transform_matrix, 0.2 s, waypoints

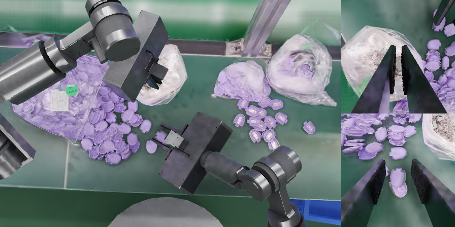R 401 20 39, 37 58 -73, 87 -50 4, 34. L 515 42 95, -14 -24 -96, -91 40 3, 6. Camera 263 -8 1041, 19 1 -98, 5 -100 0
right matrix: 0.342 0.866 0.365 0.401 0.646 -0.499 0.578 0.020 0.683 0.038 -0.730 0.039; gripper: 0.034
left matrix: -0.382 -0.914 -0.136 0.515 -0.884 0.405 -0.236 0.042 0.270 0.030 -0.962 0.095; gripper: 0.006

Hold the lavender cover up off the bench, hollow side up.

right matrix: 0.340 0.866 0.368 0.399 0.642 -0.499 0.582 0.021 0.687 0.038 -0.725 0.037; gripper: 0.033
left matrix: -0.389 -0.911 -0.137 0.516 -0.881 0.411 -0.234 0.044 0.270 0.030 -0.963 0.094; gripper: 0.000
